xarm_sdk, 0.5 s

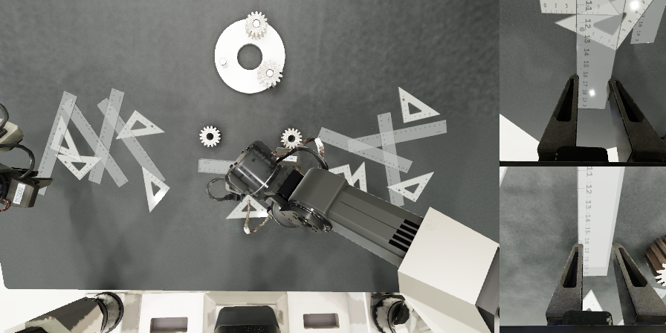R 281 -63 22, 3 0 -100, 100 -7 3, 27. L 282 399 74, -3 -6 -100, -38 -92 7, 27. Camera 380 -3 563, -16 1 -99, 1 -100 -1
right.set_servo_cartesian([281.2, -63.1, 21.8, 178.4, -0.4, 85.7])
right.set_gripper_position(229)
left.set_servo_cartesian([281.8, 399.0, 74.4, 176.0, 0.3, -22.6])
left.set_gripper_position(227)

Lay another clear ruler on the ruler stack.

right.set_servo_cartesian([281.3, -63.9, 20.3, 178.9, -0.4, 85.7])
right.set_gripper_position(324)
left.set_servo_cartesian([285.2, 304.2, 74.5, 177.5, 0.0, -43.0])
left.set_gripper_position(122)
